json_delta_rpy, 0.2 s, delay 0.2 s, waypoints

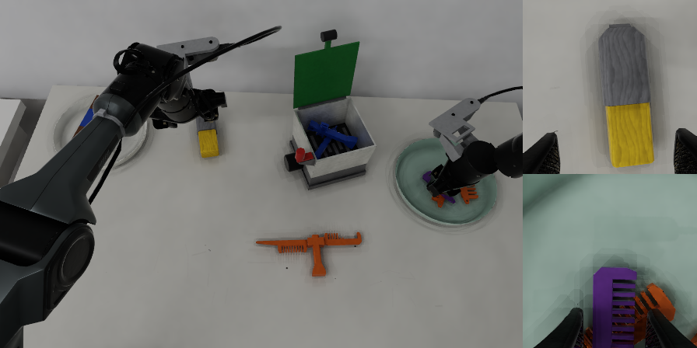R 484 -273 21, 17 14 -98, 63 -78 0, 36. L 541 190 97, 38 -3 -92, 18 -98 11, 63. Camera 89 31 688, 50 4 -86, 7 -100 0

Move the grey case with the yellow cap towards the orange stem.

{"right": {"position": {"x": 0.1, "y": 0.1, "z": 0.4}, "rotation": {"roll": -0.1, "pitch": 0.3, "yaw": 0.1}, "grip": 0.39}, "left": {"position": {"x": 3.2, "y": -11.8, "z": -8.4}, "rotation": {"roll": 1.0, "pitch": -0.8, "yaw": 1.5}}}
